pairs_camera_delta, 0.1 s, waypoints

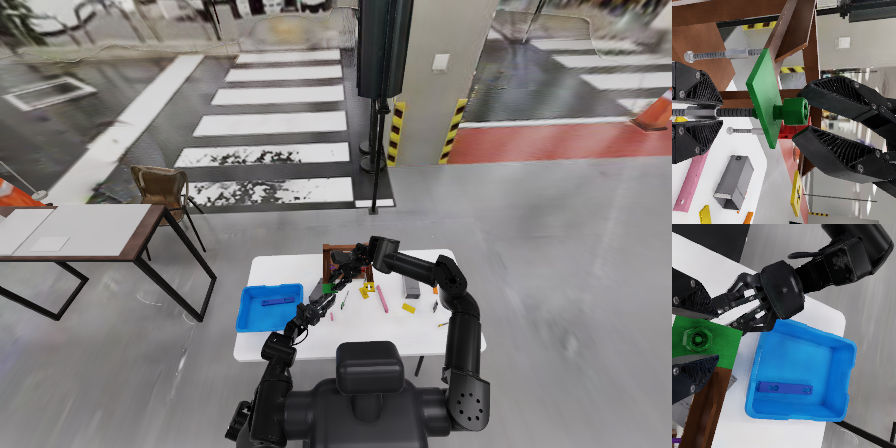R -13 266 1189, -56 66 51, -29 -73 62, 33. L -17 333 1261, 69 -47 55, 72 51 -47, 13. Camera 1376, -3 -65 -76

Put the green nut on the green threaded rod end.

R: position x=+0 y=+0 z=+6 rotation rx=-0.3 ry=-5.2 rz=-6.1 grip=+2 | L: position x=+0 y=+0 z=+0 rotation rx=-0.2 ry=+0.1 rz=-0.2 grip=-13
